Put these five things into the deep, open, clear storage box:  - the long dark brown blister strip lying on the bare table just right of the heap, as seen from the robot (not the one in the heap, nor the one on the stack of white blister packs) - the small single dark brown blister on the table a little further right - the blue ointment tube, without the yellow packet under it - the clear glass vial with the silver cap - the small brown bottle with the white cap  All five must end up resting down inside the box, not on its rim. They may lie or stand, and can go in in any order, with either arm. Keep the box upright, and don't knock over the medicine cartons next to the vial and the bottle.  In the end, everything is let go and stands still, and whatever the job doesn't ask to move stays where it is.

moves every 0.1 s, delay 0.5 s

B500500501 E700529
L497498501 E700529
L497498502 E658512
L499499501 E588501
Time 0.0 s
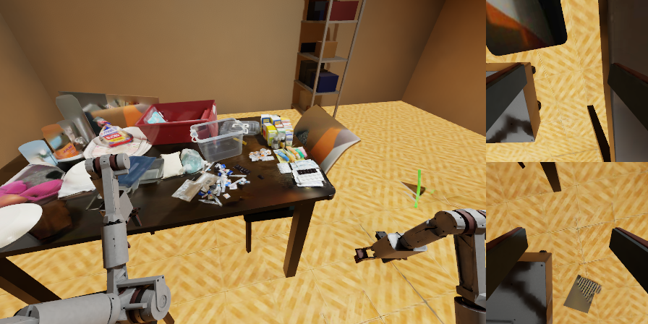C536 R601664337497596527600503501079e617651260 L401659357499600501502499600078e431633296 E500536

E526501
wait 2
R500493500e500493500 L500493500e500493500
R500486500e500486500 L500486500e500486500
R500482500e500482500 L500482501e500482500
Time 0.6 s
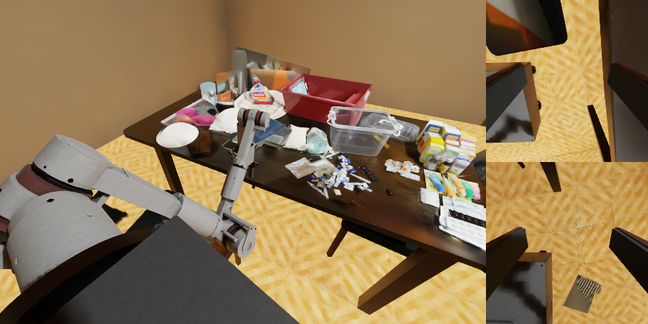C542 R638663249515596523578503437079e601650179 L496658392500600501565499576078e481632326 E540541

R500482500e500482500 L500482500e500482500
R500482500e500482500 L500481500e500482500
R500482500e500482500 L500481500e500482500
R500482500e500482500 L500482500e500482500
R500482500e500482500 L500482500e500482500
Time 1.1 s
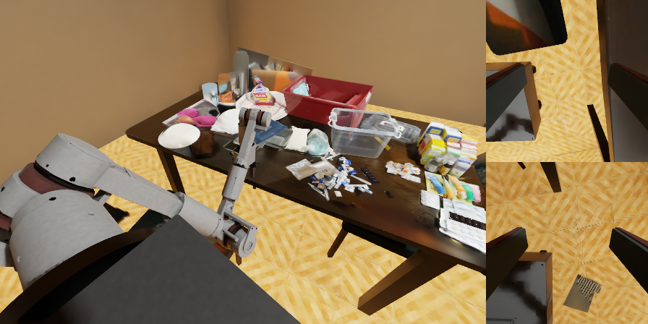C542 R637664248515596523577503437079e600651179 L497659392500600501566499575078e481633326 E540541

R500482500e500482500 L500482500e500482500
R500482500e500482500 L500482500e500482500
R500481500e500481500 L500482500e500482500
R500481500e500481500 L500482500e500482500
R500482500e500482500 L500482500e500482500
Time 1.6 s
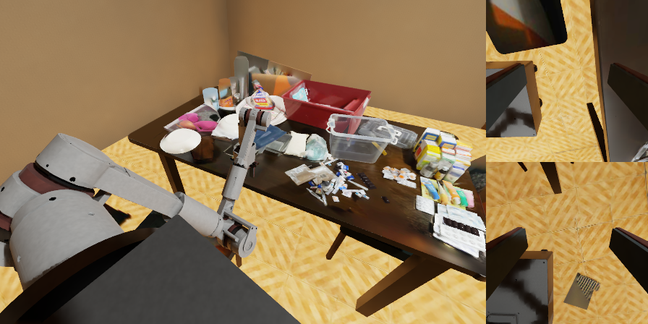C543 R640662249515596523578503437079e604650179 L498657391500600501565500576078e483632325 E540541

R500482500e500482500 L500482500e500482500
R500482500e500482500 L500482500e500482500
R500482500e500482500 L500481500e500481500
R500482500e500482500 L500481500e500482500
R500482500e500482500 L500482500e500482500
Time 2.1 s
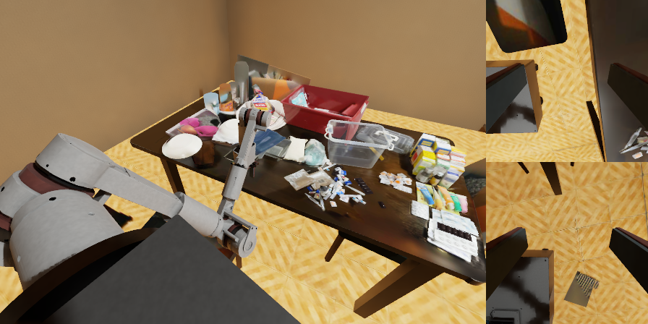C541 R637658246515596523577503436079e599645176 L497653390500600501566500575078e481627325 E540541

R500482500e500482500 L500482500e500482500
R500482500e500481500 L500482500e500482500
R500481500e500481500 L500482500e500482500
R500481500e500481500 L500482500e500482500
R500483500e500482500 L500483500e500483500
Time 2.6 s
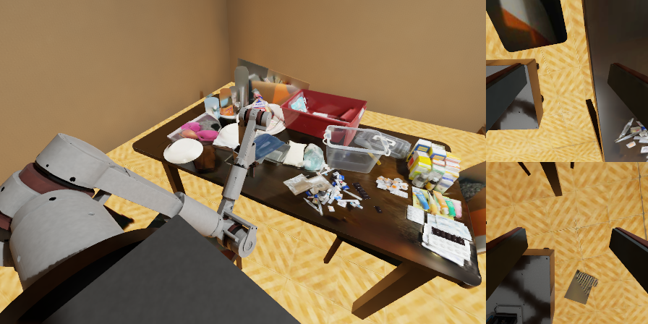C542 R639661249515596523577503437079e602648179 L498656393500600501566500575078e483631327 E540541

R500490500e500490500 L500490500e500490500
R500496500e500496500 L500496500e500496500
Re500499500 Le500499500
Re500499500 Le500499500
Re500499500 Le500499500
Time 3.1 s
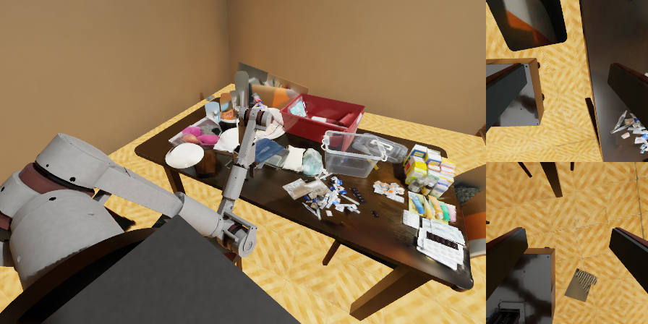C541 R638663247515596523577503437079e600651178 L497659391500600501566500575078e481634326 E540541

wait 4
B505499495
B510498490
B515498486
B518497484
B519496482
B519496481
B519496481
B519496481
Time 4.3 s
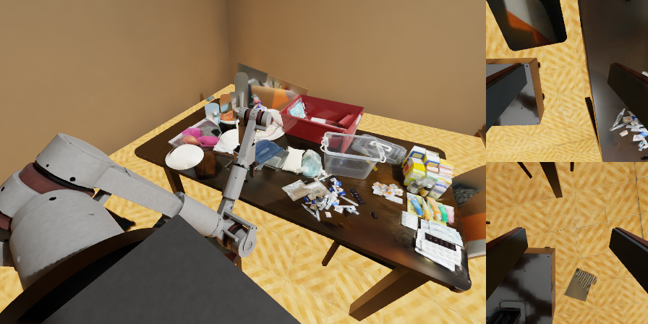C542 R638664247515596523577503437079e601652177 L498659391500600501566500575078e482634325 E540541

B519496481
B519496481
B520496481
B520496481
B520496480
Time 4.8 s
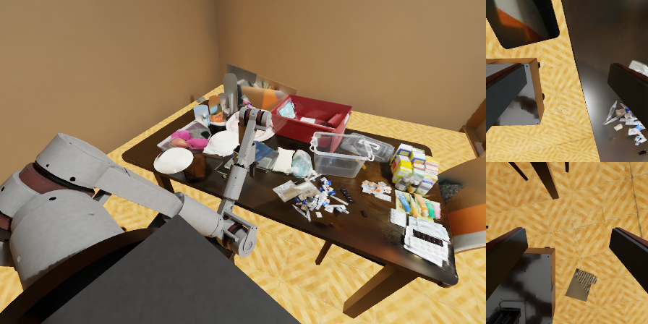C542 R637663245515596523576503435079e599651175 L499659390500600501567500574078e482633325 E540541

B519496480
B519496481
B519496481
B519496481
B520496481
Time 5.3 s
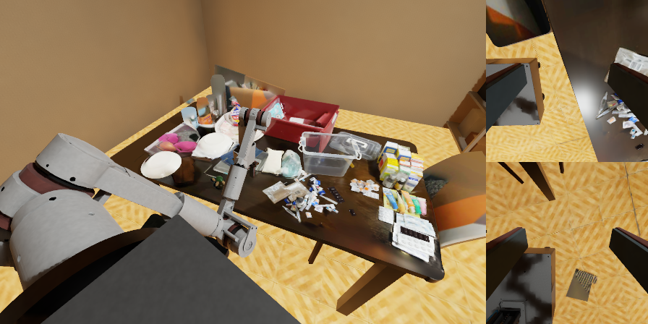C542 R636664246515596523576503436079e598652177 L497659392500600501567500574078e481634326 E540541

B520496481
B520496480
B519496481
B519497481
B519497481
